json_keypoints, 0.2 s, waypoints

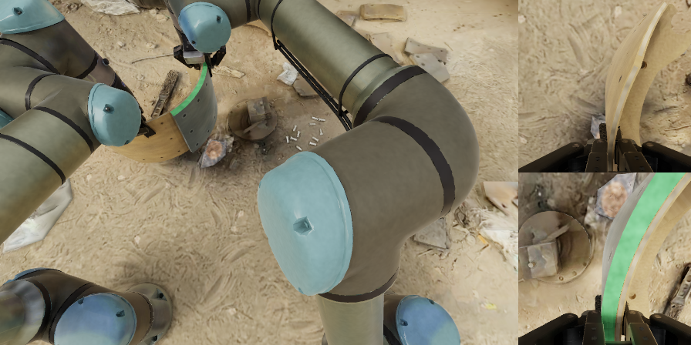R 627 158 220, 16 2 -99, -12 99 0, 18. L 426 283 220, 5 -15 -99, 93 36 -1, 7. Camera 78 3 745, 41 0 -91, 1 -100 0
{"right": {"points": [607.1, 155.7, 338.8, 628.9, 139.0, 220.4, 624.2, 177.0, 220.4]}, "left": {"points": [420.7, 301.6, 338.1, 438.8, 288.0, 219.5, 413.6, 278.4, 219.8]}}

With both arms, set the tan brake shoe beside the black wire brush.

{"right": {"points": [620.0, 154.6, 338.7, 640.7, 146.9, 220.4, 638.3, 166.8, 220.3]}, "left": {"points": [432.9, 301.0, 340.5, 448.6, 285.9, 222.1, 429.9, 278.8, 222.2]}}
